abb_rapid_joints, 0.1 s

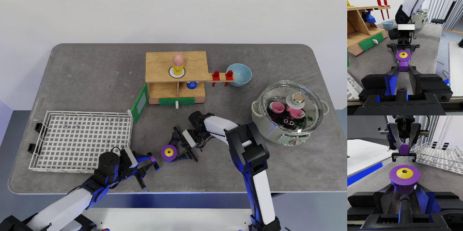R joints 27 133 85 -47 -70 -100, 279 16 19, -47 81 -34, 86 50 0, 50. L joints -30 67 16 22 26 16, 237 84 85, 46 -76 -46, -86 -51 0, 24. Camera -4 8 915, 46 -1 -89, 0 -100 1
T_ROB_R: MoveAbsJ [27.0,133.5,84.6,-47.4,-69.8,-99.7], vmax, fine, tool0;
T_ROB_R: g_MoveTo 49.7;
T_ROB_L: MoveAbsJ [-29.8,67.3,15.9,22.3,25.7,16.2], vmax, fine, tool0;
T_ROB_L: g_MoveTo 23.7;

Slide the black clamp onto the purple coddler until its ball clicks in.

T_ROB_R: g_MoveTo 7.7;
T_ROB_L: MoveAbsJ [-33.4,76.5,18.3,30.7,22.4,14.2], vmax, fine, tool0;
T_ROB_L: g_MoveTo 0.0;
